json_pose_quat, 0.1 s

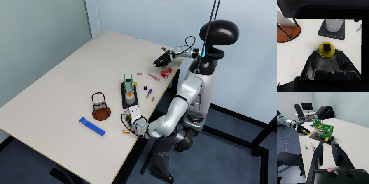R 273 -109 143, 44 88 -17, 89 -45 0, 20. L 247 205 9, 69 -52 -50, -60 -80 0, 46. Camera -94 711 843, 35 -59 -73, -86 -52 1
{"right": {"position": [0.273, -0.109, 0.143], "rotation": [0.337, -0.652, -0.403, -0.547], "gripper": 0.020}, "left": {"position": [0.247, 0.205, 0.009], "rotation": [0.159, 0.821, -0.275, 0.474], "gripper": 0.046}}

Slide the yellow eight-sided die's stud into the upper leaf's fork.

{"left": {"position": [0.247, 0.204, 0.020], "rotation": [0.159, 0.822, -0.275, 0.473], "gripper": 0.001}}
